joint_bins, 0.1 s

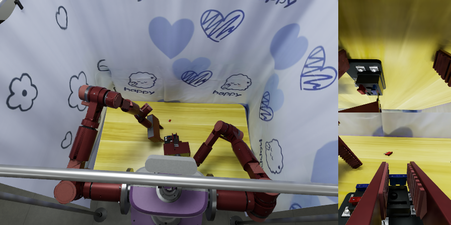R joints -29 100 119 99 -7 -112 -36, 417 -18 49, 96 16 -25, 16 -99 0, 18. L joints 158 -101 -100 -88 123 24 -61, 433 69 16, 7 -45 -89, 98 17 -1, 91. Camera -119 4 1270, 50 2 -86, 7 -100 2

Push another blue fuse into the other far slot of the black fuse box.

125 126 131 128 123 128 124 0 128 128 128 128 128 128 128 255
